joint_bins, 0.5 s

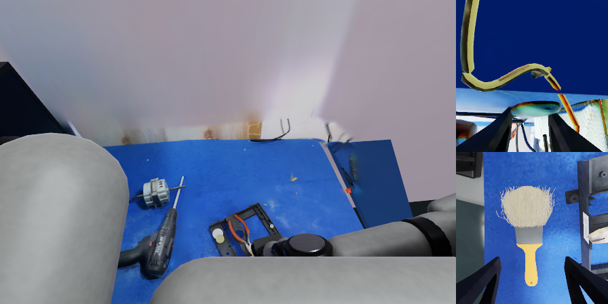R joints -36 39 -101 -135 -35 81 -49, 215 -36 72, 0 0 -100, 96 26 0, 59. L joints -17 84 -107 -84 -86 59 2, 136 475 13, 65 17 -74, -24 97 1, 33. Torso joints 638. Base. Camera 62 61 643, 69 0 -73, 0 -100 0

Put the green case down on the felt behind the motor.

128 128 128 128 128 128 128 172 124 129 120 104 129 133 99 39 128 128 128 128
